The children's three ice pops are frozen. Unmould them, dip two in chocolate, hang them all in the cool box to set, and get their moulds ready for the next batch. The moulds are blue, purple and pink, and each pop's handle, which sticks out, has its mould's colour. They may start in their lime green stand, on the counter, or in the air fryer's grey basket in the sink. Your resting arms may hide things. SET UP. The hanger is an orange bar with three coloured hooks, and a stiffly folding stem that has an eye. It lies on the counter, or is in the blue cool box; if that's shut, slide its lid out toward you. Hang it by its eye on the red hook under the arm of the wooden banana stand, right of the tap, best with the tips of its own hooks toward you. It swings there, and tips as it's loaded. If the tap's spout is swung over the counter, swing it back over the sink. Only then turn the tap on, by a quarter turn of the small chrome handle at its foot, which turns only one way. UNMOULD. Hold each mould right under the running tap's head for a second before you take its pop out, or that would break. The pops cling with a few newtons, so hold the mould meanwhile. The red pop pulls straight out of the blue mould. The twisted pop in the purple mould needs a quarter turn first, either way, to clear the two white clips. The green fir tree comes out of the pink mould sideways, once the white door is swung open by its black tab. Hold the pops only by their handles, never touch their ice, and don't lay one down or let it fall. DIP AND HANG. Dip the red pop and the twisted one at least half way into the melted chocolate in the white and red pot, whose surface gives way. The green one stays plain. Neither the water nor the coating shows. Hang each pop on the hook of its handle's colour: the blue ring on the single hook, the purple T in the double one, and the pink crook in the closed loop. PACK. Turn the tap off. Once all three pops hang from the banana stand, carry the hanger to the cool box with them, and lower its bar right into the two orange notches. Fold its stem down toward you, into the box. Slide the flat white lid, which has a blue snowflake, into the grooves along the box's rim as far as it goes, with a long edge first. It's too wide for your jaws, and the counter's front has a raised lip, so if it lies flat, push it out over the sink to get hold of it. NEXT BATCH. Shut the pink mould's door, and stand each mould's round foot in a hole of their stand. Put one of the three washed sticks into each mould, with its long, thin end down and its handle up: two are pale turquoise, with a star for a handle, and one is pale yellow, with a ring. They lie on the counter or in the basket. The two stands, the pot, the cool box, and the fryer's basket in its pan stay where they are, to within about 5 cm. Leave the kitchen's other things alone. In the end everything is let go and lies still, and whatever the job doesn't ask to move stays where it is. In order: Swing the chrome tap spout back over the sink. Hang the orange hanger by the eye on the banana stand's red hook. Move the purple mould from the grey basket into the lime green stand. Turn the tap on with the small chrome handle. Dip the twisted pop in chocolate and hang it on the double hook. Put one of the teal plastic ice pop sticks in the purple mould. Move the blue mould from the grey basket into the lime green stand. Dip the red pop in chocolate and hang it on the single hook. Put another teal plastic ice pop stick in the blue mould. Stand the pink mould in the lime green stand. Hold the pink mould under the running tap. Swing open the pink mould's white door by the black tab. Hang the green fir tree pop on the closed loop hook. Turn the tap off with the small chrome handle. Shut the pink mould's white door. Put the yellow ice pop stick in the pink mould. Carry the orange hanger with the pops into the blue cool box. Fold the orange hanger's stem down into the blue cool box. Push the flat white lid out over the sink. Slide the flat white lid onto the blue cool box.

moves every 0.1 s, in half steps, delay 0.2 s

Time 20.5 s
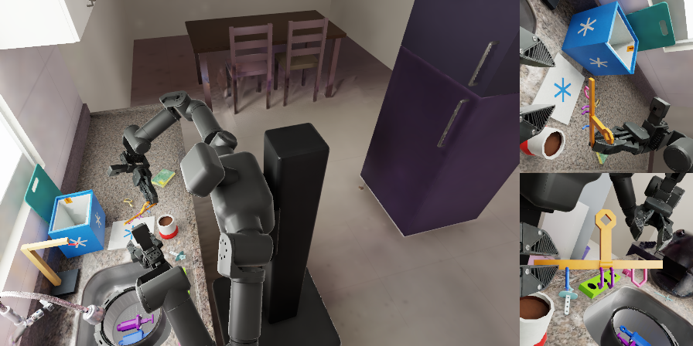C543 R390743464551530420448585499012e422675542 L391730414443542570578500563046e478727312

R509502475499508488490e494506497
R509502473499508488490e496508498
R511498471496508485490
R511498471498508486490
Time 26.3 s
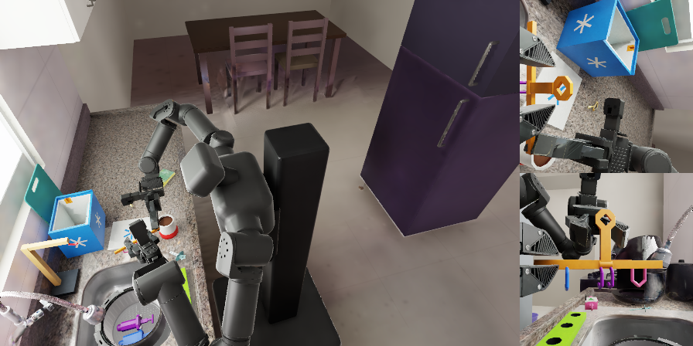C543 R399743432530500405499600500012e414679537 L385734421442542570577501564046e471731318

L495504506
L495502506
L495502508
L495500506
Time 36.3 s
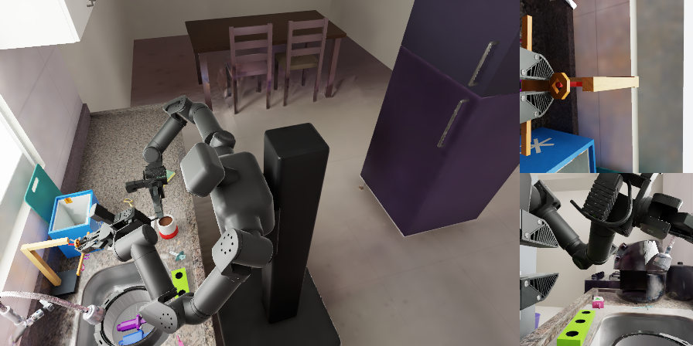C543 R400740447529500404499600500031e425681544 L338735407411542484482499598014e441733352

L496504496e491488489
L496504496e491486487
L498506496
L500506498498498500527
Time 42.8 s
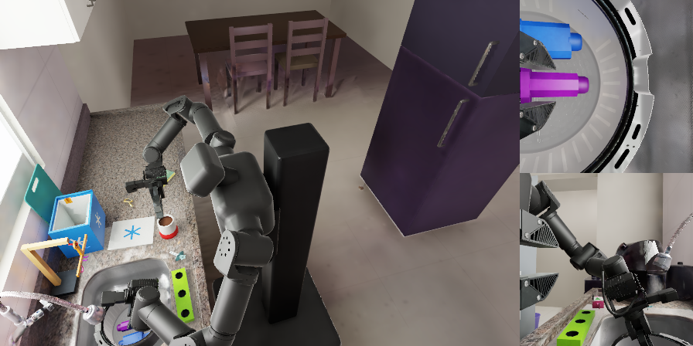C543 R400740447529500404499600500031e425681544 L372814374460591491475499597039e461736329

L494512499
L494512497
L494512497
L494510499
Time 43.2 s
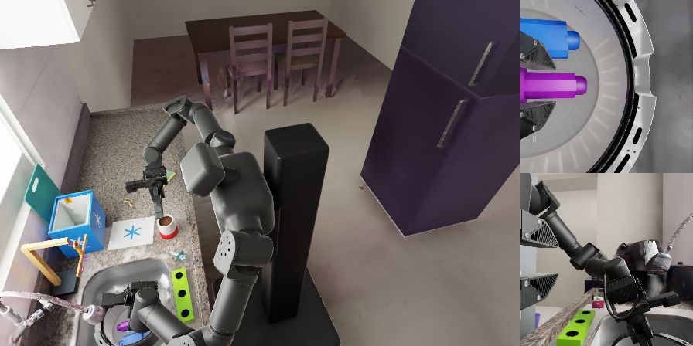C543 R400740447529500404499600500031e425681544 L371817374460591491476499597039e460736330

L494508499
L496508498
L496508498
L496508500
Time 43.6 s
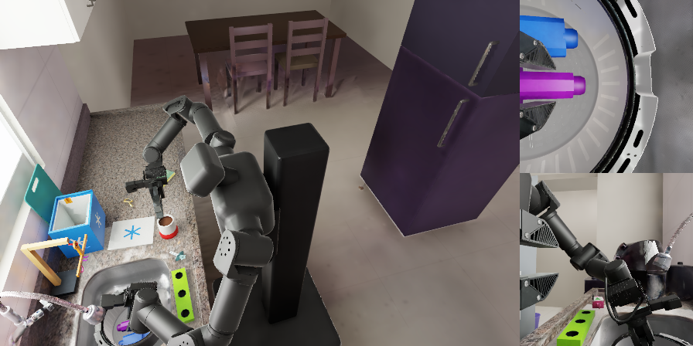C543 R400740447529500404499600500031e425681544 L370818374460591491476499597039e459736331

L496506500
L496506498
L496506498
L496508498
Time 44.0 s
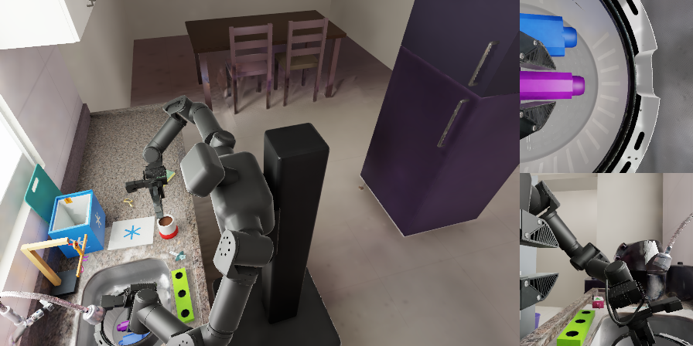C543 R400740447529500404499600500031e425681544 L370820374460591491476499597039e459736332

L496508498
L496506498
L496506498
L496508498
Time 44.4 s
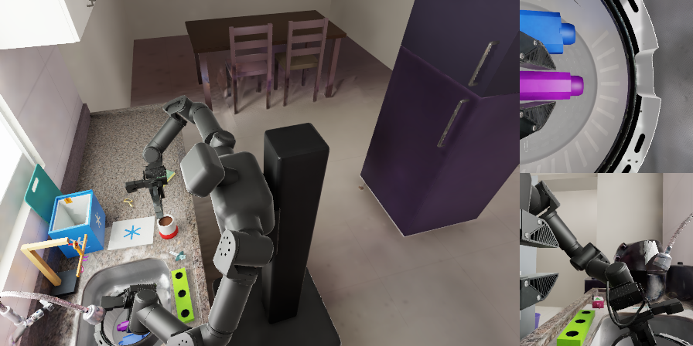C543 R400740447529500404499600500031e425681544 L369821374460591491476499597039e459736332

L496506498498500500461
L498502498498500500461
L498500498500500500469
L500500498500500500469
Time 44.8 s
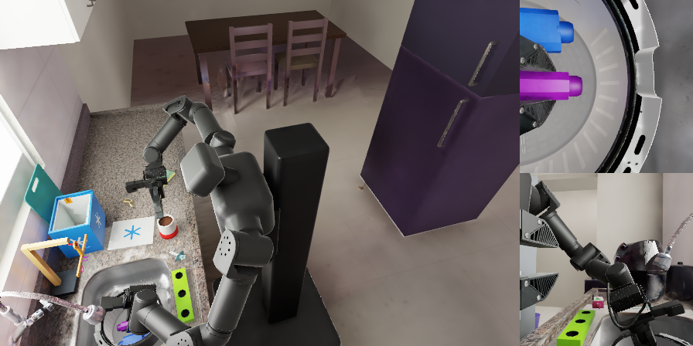C543 R400740447529500404499600500031e425681544 L369822374460591491476499597033e458737333

L500500498500500500469
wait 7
R482496476509502513500
R465494454517504526500
R456482441517502532500
R458484441517502532500
R460484441519502532500
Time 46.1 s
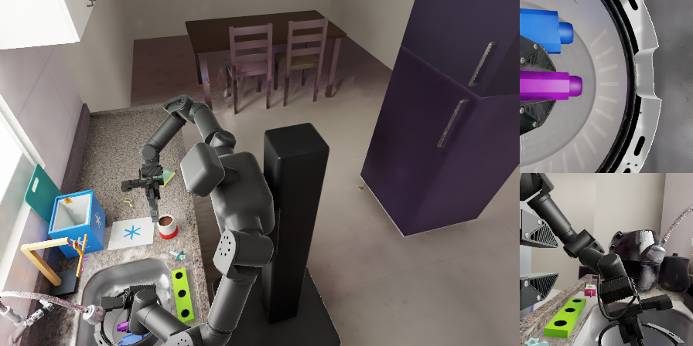C543 R395741441527512404488599509031e425680544 L369822373460591491476499597033e458737333

R460484441519504532500
R460484441518502534500
R462484442519502532500
R460484439519502532500
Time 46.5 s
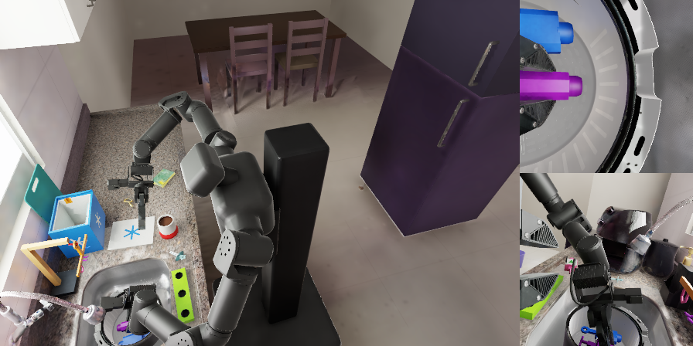C543 R386739430519531407466591524031e422676542 L369822373460591491476499597033e458737333

R462486440519502532500
R462486442519502532500
R462486442519502532500
R462488440519502532500
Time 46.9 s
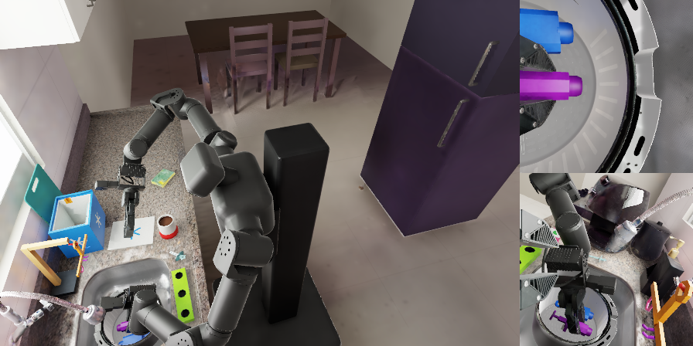C543 R378738420508545411450579536031e417670538 L369822373460591491476499597033e458737333

R464488440519502530500
R464488440519502530500
R462488440521502532500
R464490438519500530500
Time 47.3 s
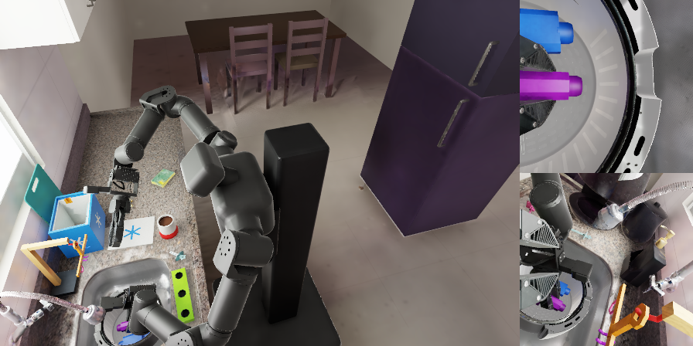C543 R367736407492559420434557549031e408662528 L369822373460591491476499597033e458737333

R464492438517500528500
R473498455512502519500
R473500455510500515500
R461504450514502520500
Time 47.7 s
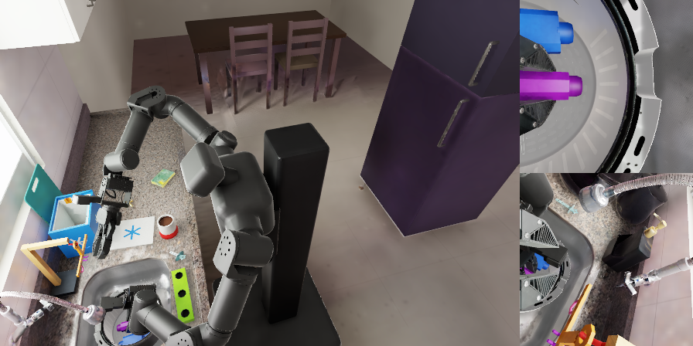C543 R359734396477566428425535556031e401655514 L369822373460591491476499597033e458737333

R460500443514502522500
R464504442512502517468
R458504441510502517468
R458506439512502517478
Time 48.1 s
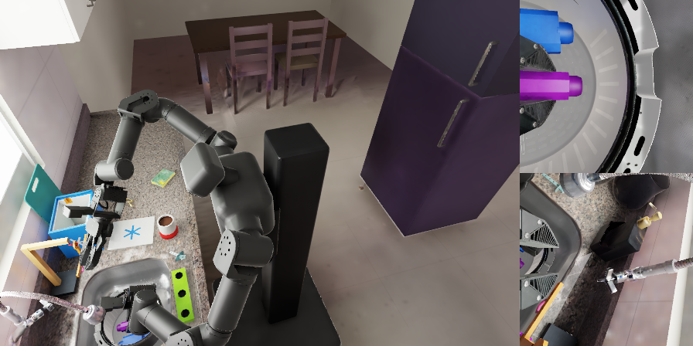C543 R351734386467568435423519560027e397651501 L369822373460591491476499597033e458737333

R460510441510502515500
R462512438509500513500
R467514450507500511500
R469518448505500507500
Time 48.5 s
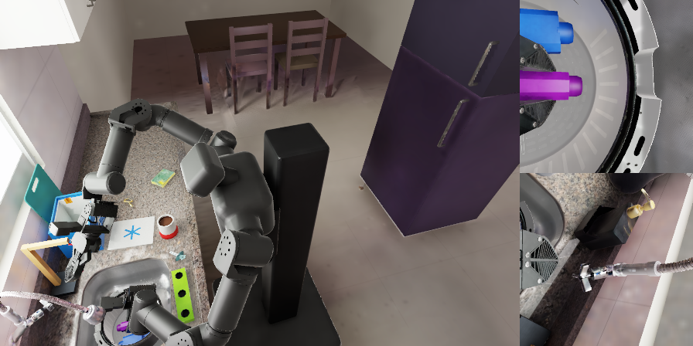C543 R342735375458569441422506562000e394650484 L369822373460591491476499597033e458737333

R466522446
R478518459502500502500e490532461
R478520459e490540463
R473526447
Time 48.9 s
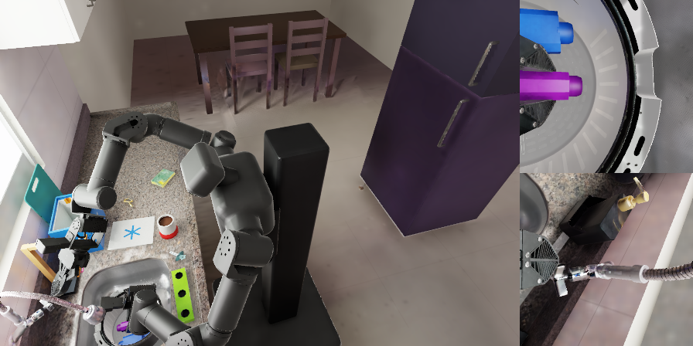C543 R335738365454568443422500563000e392654471 L369822373460591491476499597033e458737333

R486540458
R500552482
R502556498e488548499
R504556502e489548505
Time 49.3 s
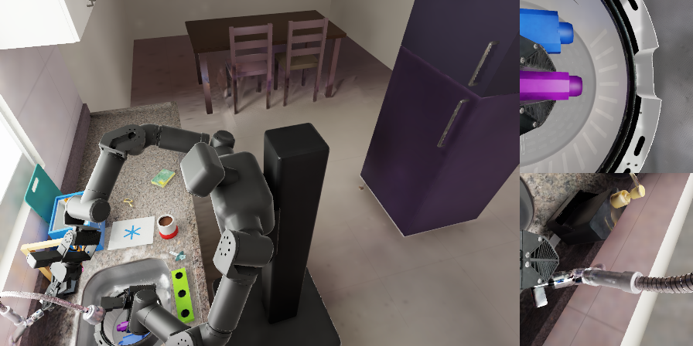C543 R331743357453568443422499563000e391661464 L369822373460591491476499597033e458737333

R506550505
R507540507
R507538509
R503536510
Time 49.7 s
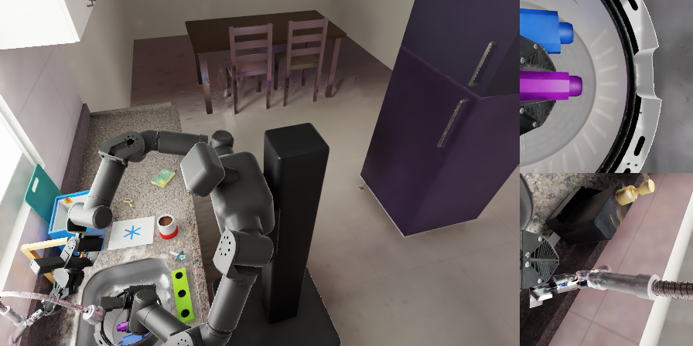C543 R330748355453567442422500563000e390667463 L369822373460591491476499597033e458737333

R499536512e495532508
R494536515e493534509
R494530517
R486520521
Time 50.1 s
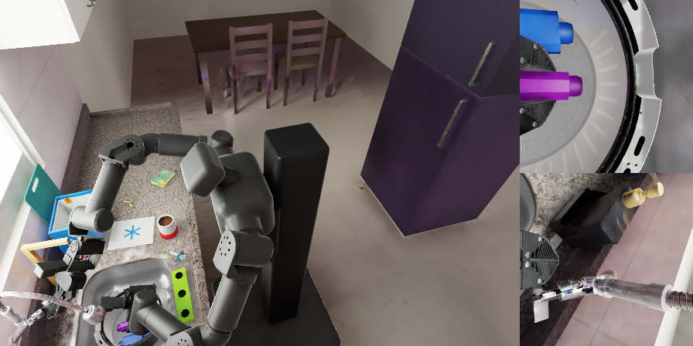C543 R332753354454567441421500561000e389671463 L369822373460591491476499597033e458737333

R478510520
R478510522
R478508522e497514512
R478508522e497514512
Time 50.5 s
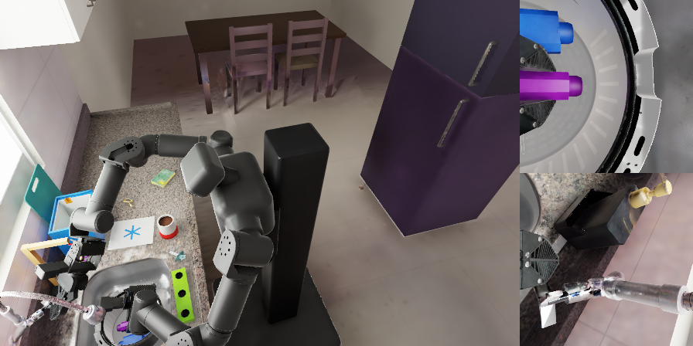C543 R332755355456568441421501561000e389673464 L369822373460591491476499597033e458737333

R478508522502506500500
R478508522502506502500
R478508522504506502500
R478508522504506502500
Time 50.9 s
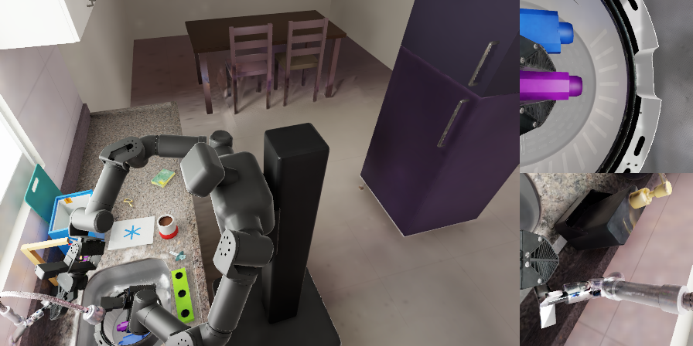C543 R332755355456568441420502561000e389675465 L369822373460591491476499597033e458737333

R478508522504506502500
R478508522504506502500
R478508522504506502500
R478508522504506502500
R494494540506508505500
R508482555508512505500
R516450574504508502500
R520424581
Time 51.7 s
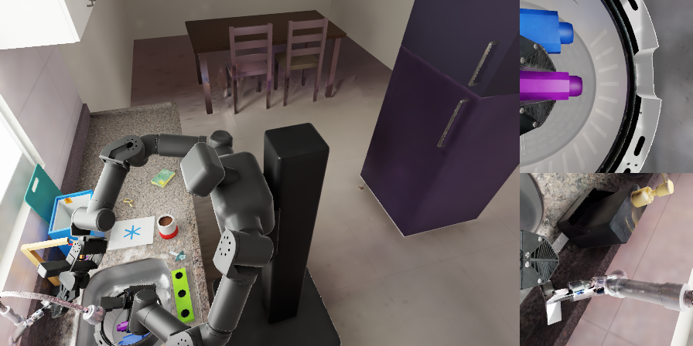C543 R334754358454568443422500563000e389673468 L369822373460591491476499597033e458737333

R534416576498494502500
R544424575496486502500
R547448567492474501540
R546470557490466501540
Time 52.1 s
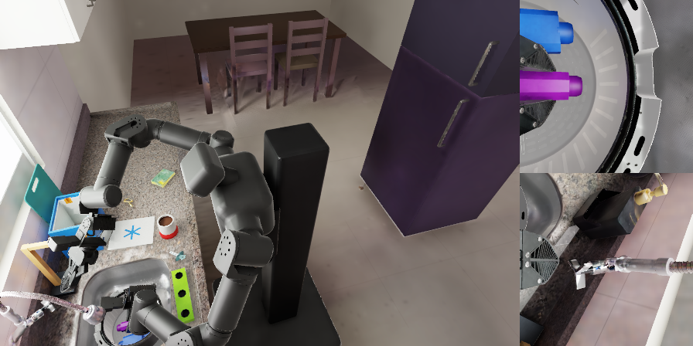C543 R339742374454568444422498562000e389665485 L369822373460591491476499597033e458737333

R528492537496480500533
R527494533494480499514
R542490537490466501500
R542494555490464499500
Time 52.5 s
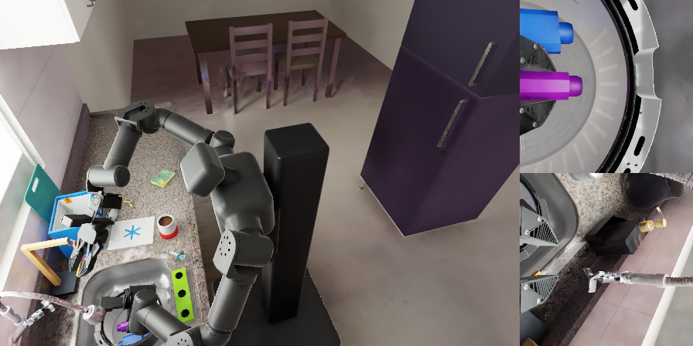C543 R347736383466565432411501546038e394663503 L369822373460591491476499597033e458737333

R543492551490464499500
R543490549490464501500
R543492551490464501500
R543492549490464499500
